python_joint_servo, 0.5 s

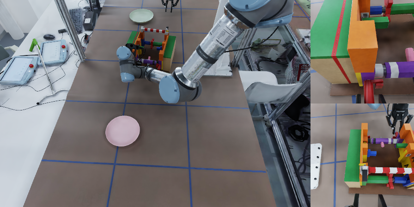R joints 41 -87 132 -63 124 -4, 337 -228 292, 8 51 -85, 98 -18 -1, 35. L joints -45 -135 -56 -157 -137 19, 570 100 71, -6 -57 -82, -98 17 -4, 32. Camera 377 1112 1026, 3 -58 -82, -100 -4 0
right.servo_j([0.717, -1.517, 2.306, -1.096, 2.167, -0.067])
right.gripper.move(0.035)
left.servo_j([-0.792, -2.350, -0.974, -2.742, -2.395, 0.329])
left.gripper.move(0.032)

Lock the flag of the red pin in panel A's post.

right.gripper.move(0.034)
left.servo_j([-0.785, -2.358, -0.959, -2.754, -2.386, 0.328])
